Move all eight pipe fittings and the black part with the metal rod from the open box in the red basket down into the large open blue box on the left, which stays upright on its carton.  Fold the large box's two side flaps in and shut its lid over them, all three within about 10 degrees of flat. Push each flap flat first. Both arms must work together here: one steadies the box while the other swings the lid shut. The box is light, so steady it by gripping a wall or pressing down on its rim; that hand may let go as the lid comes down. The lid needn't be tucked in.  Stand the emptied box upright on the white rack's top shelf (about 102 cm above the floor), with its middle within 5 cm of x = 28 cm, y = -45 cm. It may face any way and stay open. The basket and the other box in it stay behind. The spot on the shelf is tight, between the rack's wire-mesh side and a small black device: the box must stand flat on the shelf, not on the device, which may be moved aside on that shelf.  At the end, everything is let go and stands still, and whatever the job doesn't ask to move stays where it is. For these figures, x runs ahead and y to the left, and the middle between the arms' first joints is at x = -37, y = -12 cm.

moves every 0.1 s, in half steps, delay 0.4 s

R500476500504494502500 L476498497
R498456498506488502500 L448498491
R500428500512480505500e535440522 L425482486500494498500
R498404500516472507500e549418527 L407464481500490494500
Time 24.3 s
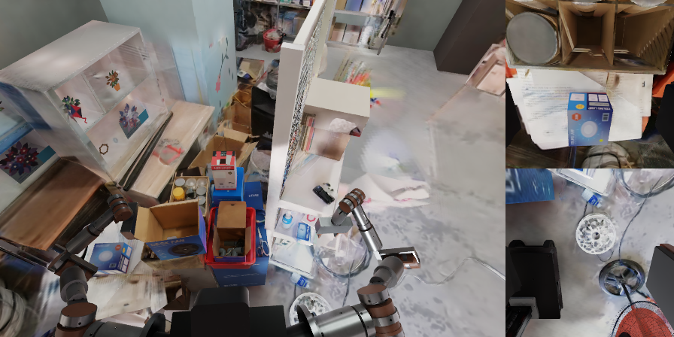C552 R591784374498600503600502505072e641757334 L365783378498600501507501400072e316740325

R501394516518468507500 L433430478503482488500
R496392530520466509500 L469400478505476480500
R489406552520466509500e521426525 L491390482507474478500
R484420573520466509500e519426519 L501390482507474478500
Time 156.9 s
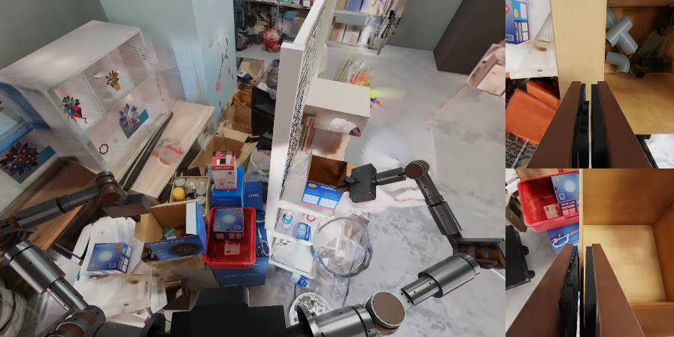C552 R587717399437573525533496594003e671696323 L375738371501600501599499515002e317665323

R469540514500500500498 L554482507
R488540505 L560486511
R498534500 L561500511
R500528500 L554522509
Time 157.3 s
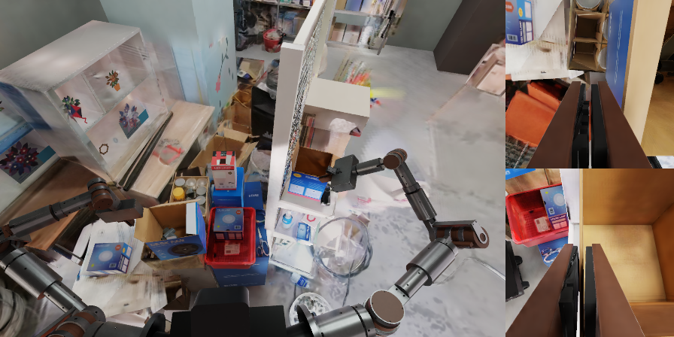C552 R572718409436573526533495594003e663700335 L374745370501600500599499516002e314668322

R500524500 L546540506
R500514498 L530542502
R500504498 L516536501
L506502500
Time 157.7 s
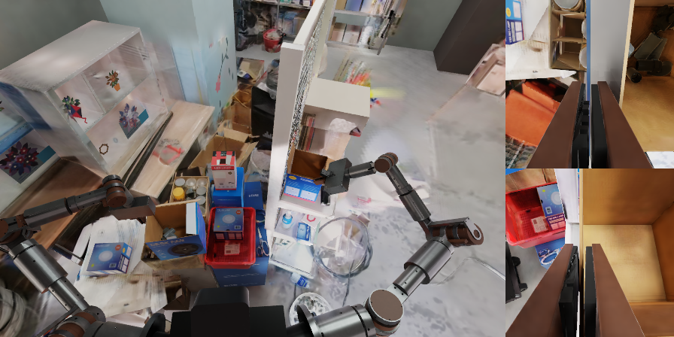C552 R571726410437573527534495594003e662702336 L389745373502600501599498515002e322664329

L500470498
L502464502e498494496
L502466502e500496496
L502480500
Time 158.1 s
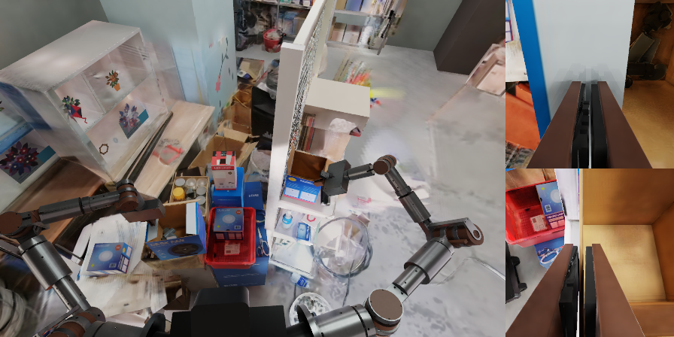C552 R571727410437573526534495594003e663702336 L392750373501600500599499516002e326665332

L500496500
hold
hold
R500500500500500500524 L476500501510512495500
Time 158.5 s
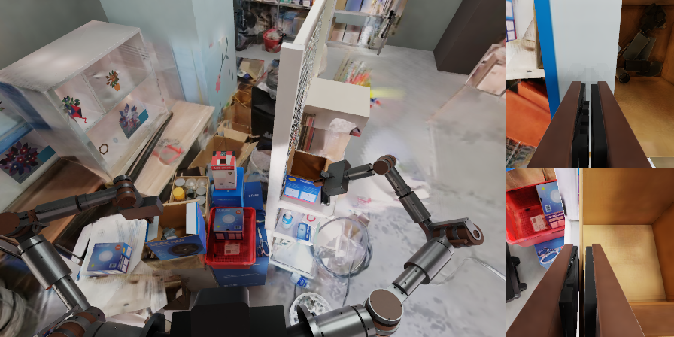C552 R571727410437573526534495594003e663702336 L392744373502600500599498516002e326664331

R500500500500500500524 L454502504521522487500
R506478498500500500509 L424502504533534478500
R508456496 L404504503546546472500
R505448476 L400512507548548466500
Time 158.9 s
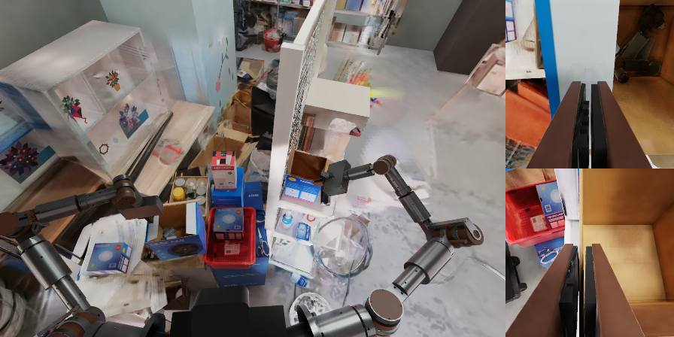C552 R571727410437573526534495594017e663702336 L390744373503600503599497511002e320668326

R502450452 L403516511550548467500
R480460425502498500500 L438552529548546466500
R457468406500494500500 L472584545548548466500
R435482406500490500500 L482600547546548468500
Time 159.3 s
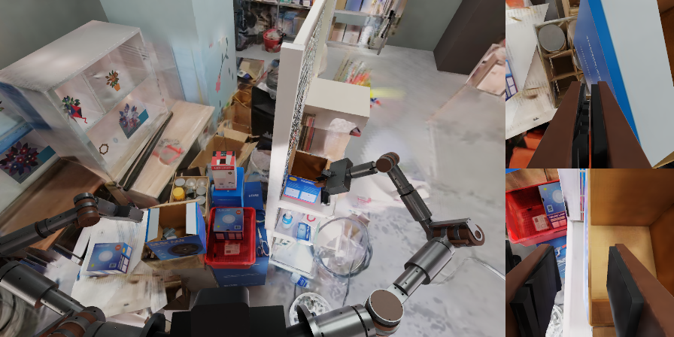C552 R572721407437573526533496594026e663700335 L373744375528591529594480471002e298687304

R414494411500488498500 L485606555550552467500
R404500421500486498500e459508550 L484612567558556463500
R397502431500484500500e445510563 L453648566565568481500e543534634
R442502463500492500500 L470598581562544465500e546596609
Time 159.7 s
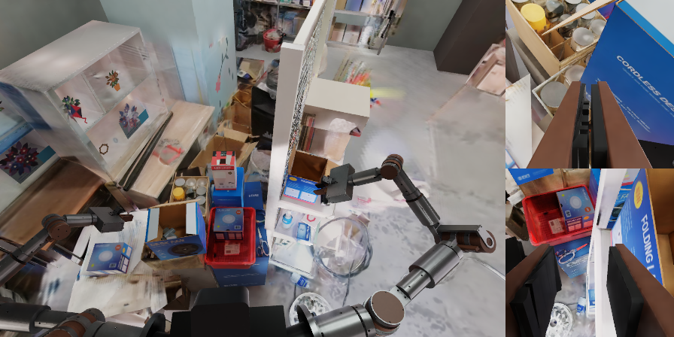C552 R563714389435573523530496595026e664698334 L365756383561568542570478433002e289704284

R433508474500492498500 L523600587558536455500e560664607
R396514467498488498500 L564616579555532447500e579706606
R378518468500484500500 L573618552537516452500e567692568
R375522477500486500500 L561592529518498467500e547640522
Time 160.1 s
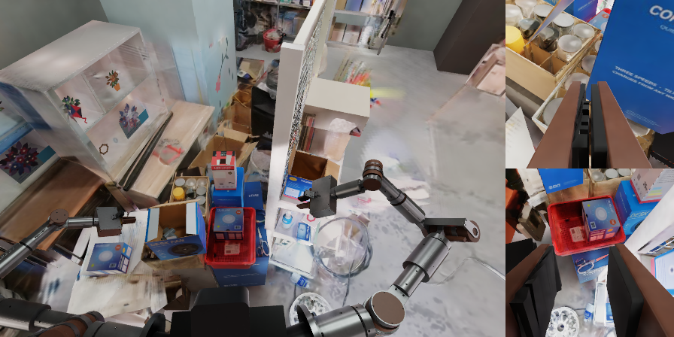C552 R545714375434574517521496598026e655698344 L359769389575558533548488413002e292708294

R377524482498486498500 L530546498496496492500
R377522482498486498500 L506500502
R377522480498486500500e371528547
R377524480498486500500e370534537 Le503522490
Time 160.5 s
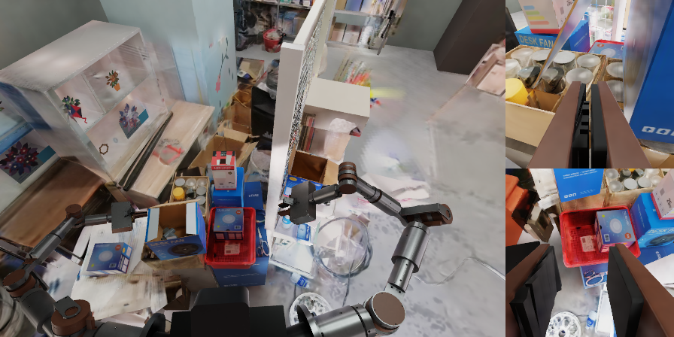C552 R521718370434574511513497599026e637700357 L371787399590531531533500406002e300726307

R373524477498486500500 Le505528486
R375524479498486498500
R377522480498486498500
R377522480498486498500
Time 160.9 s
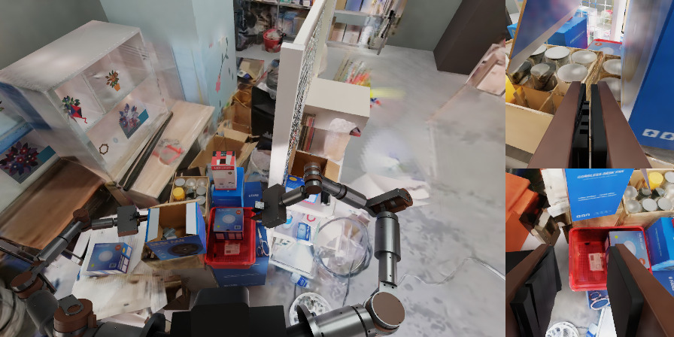C552 R495722367433574504503497600026e611703367 L371786400589532533534501406002e302731307

R377524480498488498500e372524487 Le507530486
R377524478498488500500e373524477 Le507534486
R375528475498488500500
R381536478498492498500
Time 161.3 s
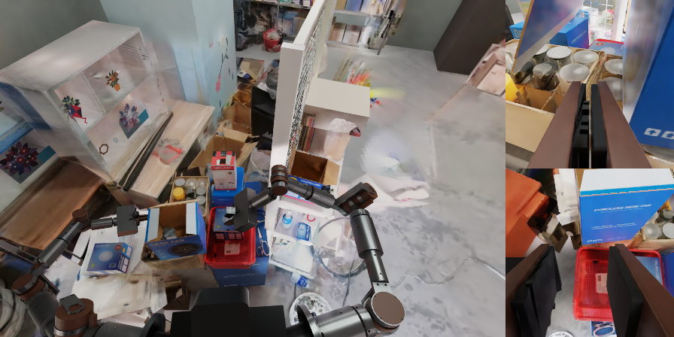C552 R468728363435576496493499600026e585707368 L371786400589531533534501406002e302734306

R391546478
R399552479
R425542484 Le506522492
R447530485 Le506522492
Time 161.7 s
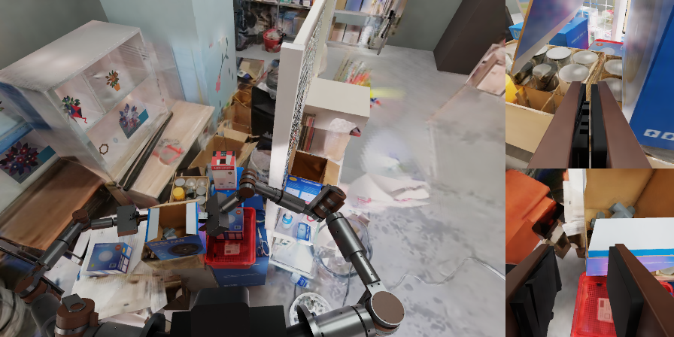C552 R439735360436576491485499599026e558710362 L371786400589531533534501406002e303737304

R474514491
R494502496
hold
hold
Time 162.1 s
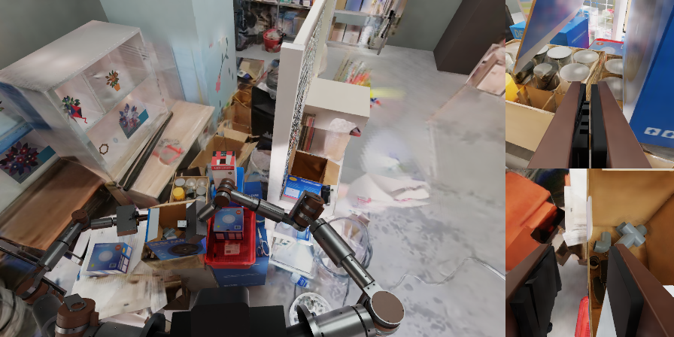C552 R425743357436576491485499599026e546711356 L371786400589531533534501406002e303739304

hold
hold
hold
hold
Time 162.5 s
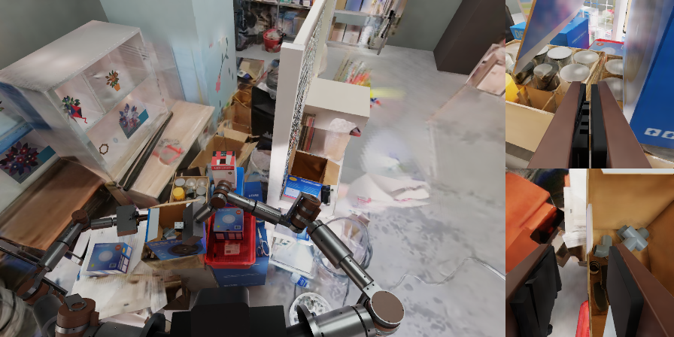C552 R424744357436576491485500599026e543712355 L371786400589531533534501406002e303739304

R498516500 L514500503
R494530500 L528500503
R494538498 L536500504
R494538498 L538500506
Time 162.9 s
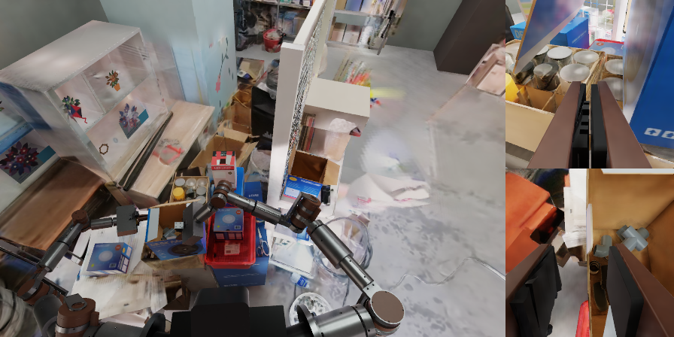C552 R424744357436576491485500599026e543712355 L371786400589531533534501406002e304740304

R494536498 L534500504
R496532498 L532500504
R498518498500498500474 L518500503
R500506500500498500474
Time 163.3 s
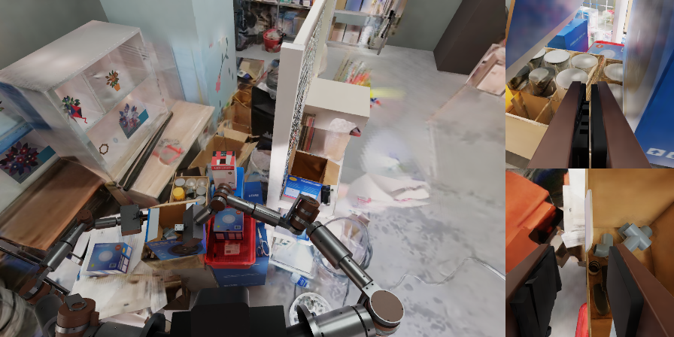C552 R422750357436576491485500599026e543715354 L378786401589531533534500406002e304741304

R500500500500500500495
hold
hold
hold
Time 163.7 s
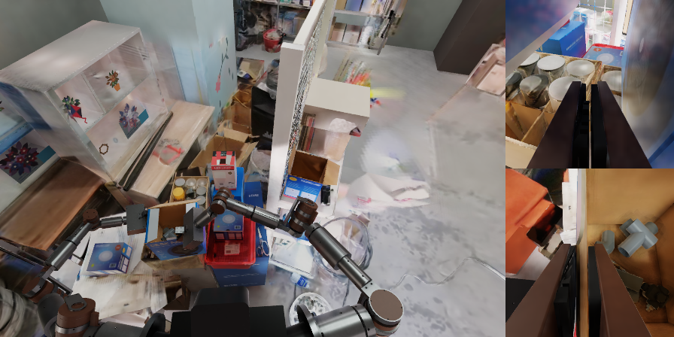C552 R422755357436576491485499599003e543718354 L383786401590531532534500406002e305741305

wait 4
L497494514500498500500
L495488528500494500500
L492474544502490500500
L491464556502486500500
L491448560500492500500
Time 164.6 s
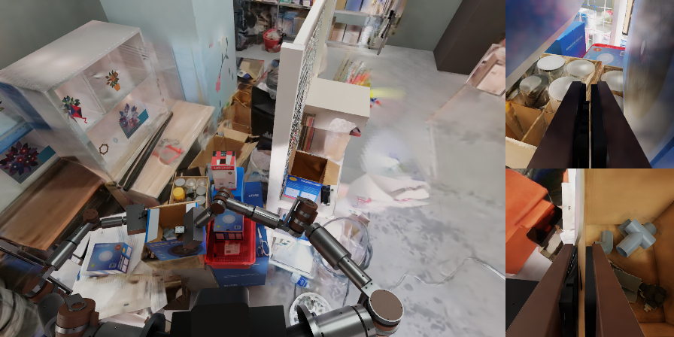C552 R422755357436576491485499599003e543718354 L382786402589531533535500406002e306741306

L493434558
L493414554
L494400544
L497394522
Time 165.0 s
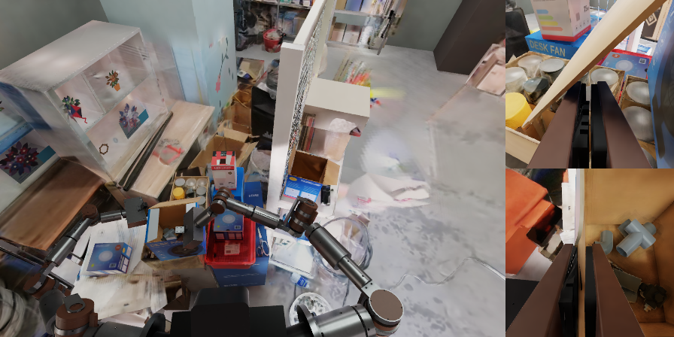C552 R422755357436576491485499599003e543718354 L380779413586532539542500409002e307738310

L500390504
L501398482502508500500
Re504490504 L504402466502518500500
Re504488504 L506410452500524504500
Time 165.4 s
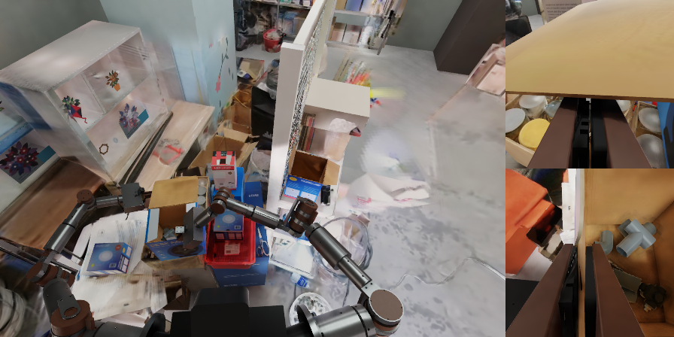C552 R422755357436576491485499599003e543718354 L379758422587531540542500409002e308731317

L509416440500526506500
L512434431499524510500
L512452425499522512500
L512470431499512510500
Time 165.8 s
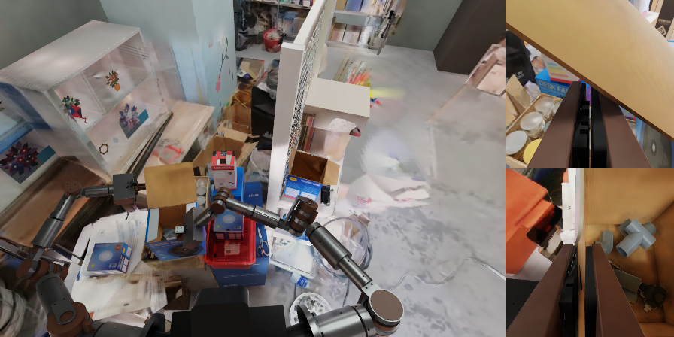C552 R422755357436576491485499599003e543717354 L381737414590532528530500405002e305723317

L509486436499504510500
L504496452500500508500
L504500466500500506500
R500500500500500500522 L501504476
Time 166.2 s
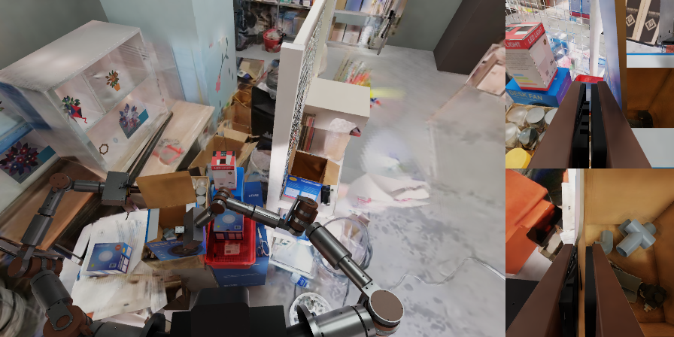C552 R422755357436576491485499599003e543716354 L384726396591540514515501401002e302717315

R500500500500500500522 L503502482500500504500
R500500502500500500507 L501502488e493488490
L501502490
L501502490500500502500
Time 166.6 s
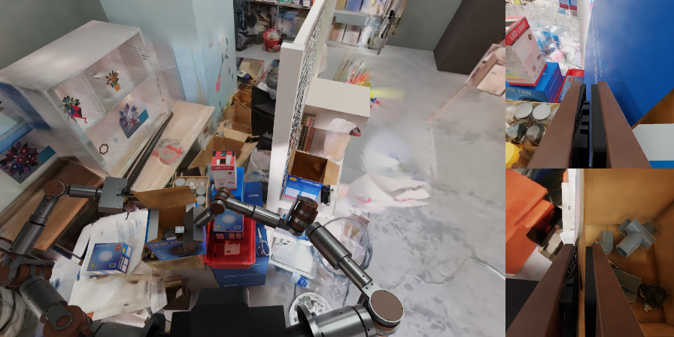C552 R422755357436576491485499599016e543716354 L384726390589543513515501401002e299715310

L500502492
R502478500 L500502494
R506456500e506466508 L500502496500500502500
R521458477e523474519 L500502496
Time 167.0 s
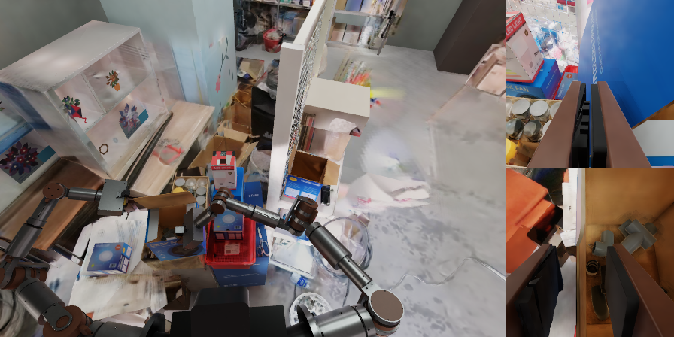C552 R422755357436576490484499599024e543716354 L385727387588545514515501401002e297713307

R539468452 L500502496
R559478435 L500502494
R576484430 L503502490498500502500
R594492461 L503506484498500504500
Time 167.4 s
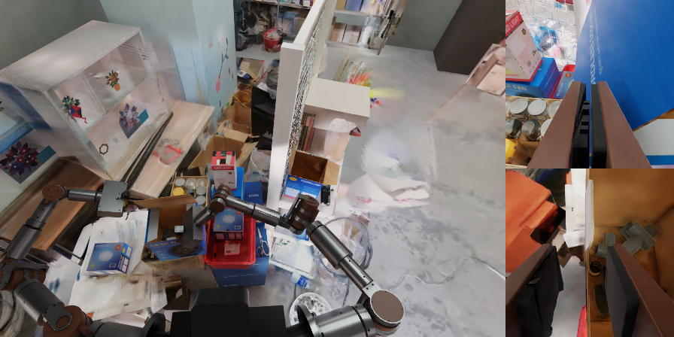C552 R424748354436576490485500599024e546713356 L385727386588546514515501401002e297713307

R608498496 L503510478500500504500
R614500512 L504518466500500508500
R615500520e607526522 L506524456499500510500
R615500526e607530514 L507540450497500512500
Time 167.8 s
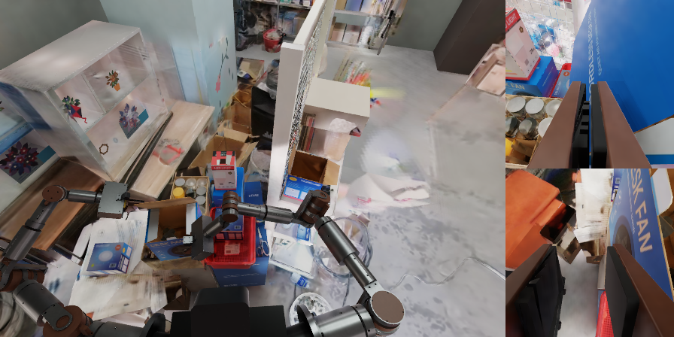C552 R440744340436576490483500599024e560713362 L385728384587547513515500401002e296713305

R613502526 L507556444497500514500
R609502522 L504552458498500508500
R603502521 L501546472
R577500516 L501534482
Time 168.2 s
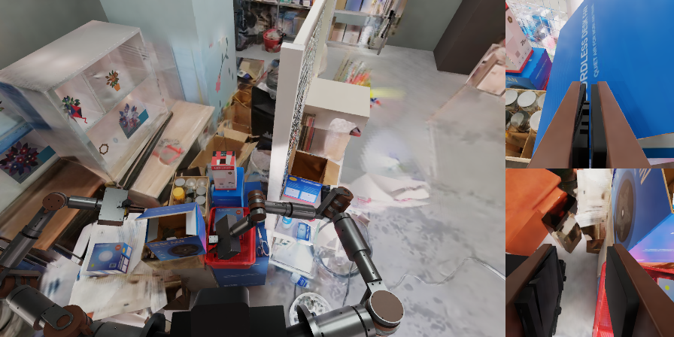C552 R465744344436576490484499599024e582715367 L387733375583553513515501401002e294711299

R552500511 L501526488
R526500507e524510495 L500520492
R506502504e504510498 L500518494
L500510496
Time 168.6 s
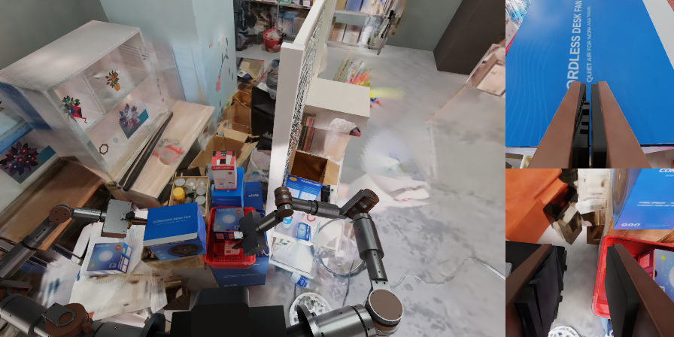C552 R486745348436576490484499599024e601717368 L387743369581557513515500401002e291711293

L500504498
L494482500
L488464497
L463456486
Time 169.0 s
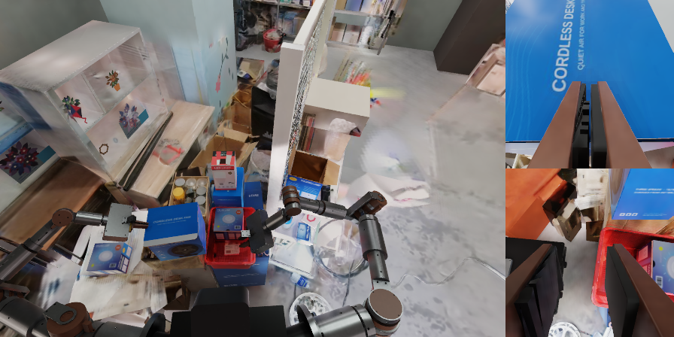C552 R489745348436576490485499599024e606718367 L388746368581557513515500401002e291710292

L437454475
L429458474
L429464472
L445474479
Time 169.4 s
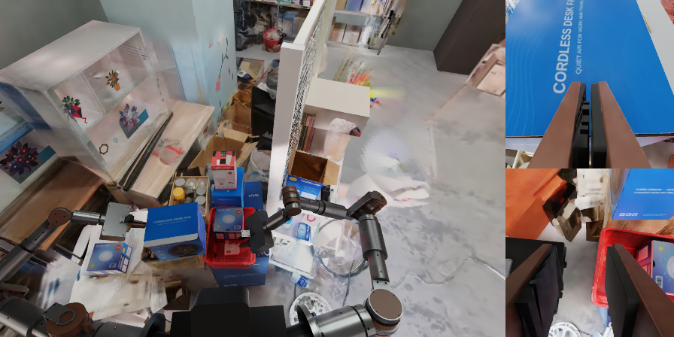C552 R489745348436576490485499599024e606718367 L384741366581557512515500401002e290709289

L463482488
L482492493
L496498500
hold
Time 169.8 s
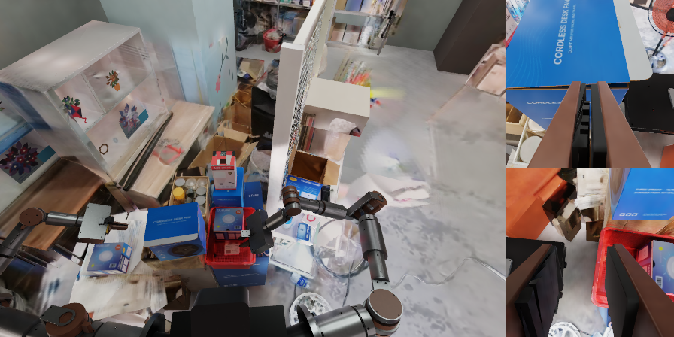C552 R489745348436576490485499599024e606718367 L369733360581557513516500401002e288705280

hold
R500500500500500500540 L500500498500500502540
R500500500500500500540 L500500498500500502540
R500500500500500500527 L500500500500500500540
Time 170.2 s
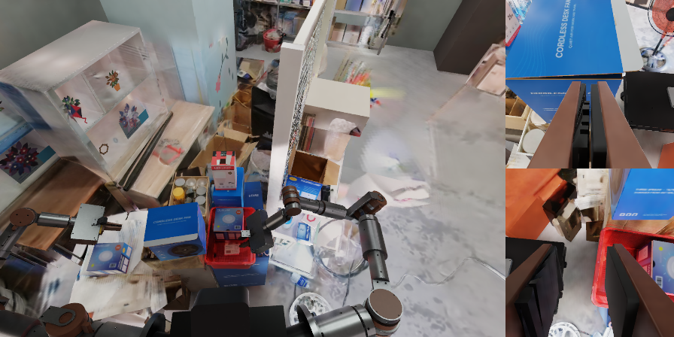C552 R489745348436576490484499599024e606718367 L367732359581557513516500401002e288704278

R500500500500500500508 L500500500500500500531
L500500500500500500514
hold
hold
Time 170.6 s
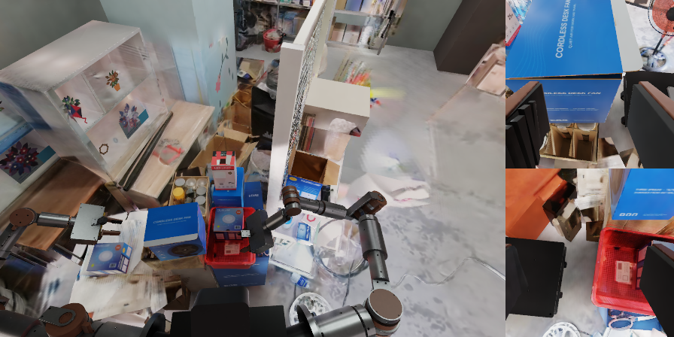C552 R489745348436576490484499599070e606718367 L367732359581557513516500401058e288704278

hold
hold
hold
hold
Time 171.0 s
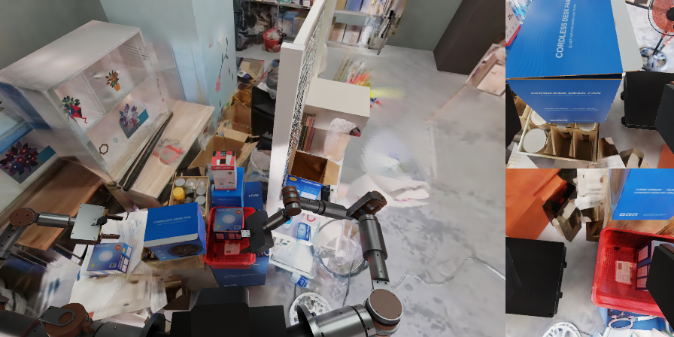C552 R489745348436576490484499599072e606718367 L367732359581557513516500401072e288704278

hold
hold
hold
hold
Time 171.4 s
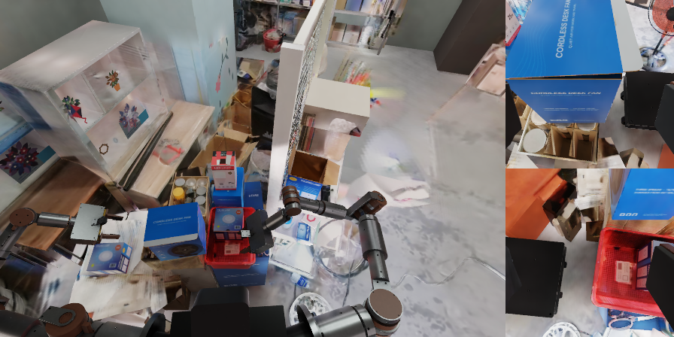C552 R489745348436576490484499599072e606718367 L367732359581557513516500401072e288704278

hold
hold
hold
hold
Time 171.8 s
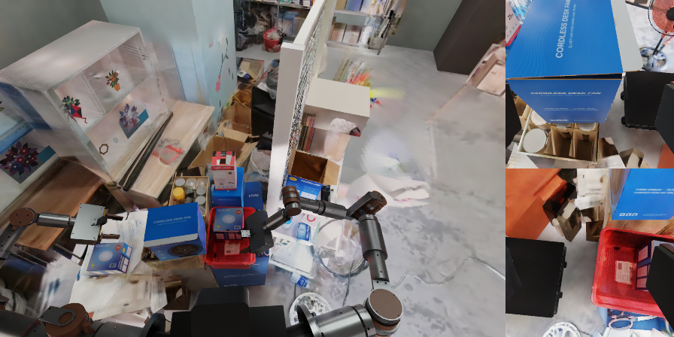C552 R489745348436576490484499599072e606718367 L367732359581557513516500401072e288704278

hold
hold
hold
hold
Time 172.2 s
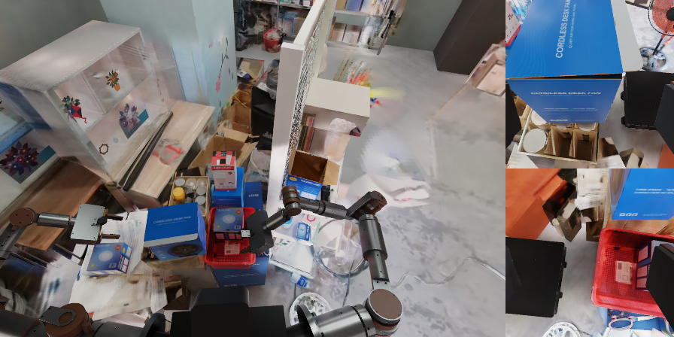C552 R489745348436576490484499599072e606718367 L367732359581557513516500401072e288704278

done
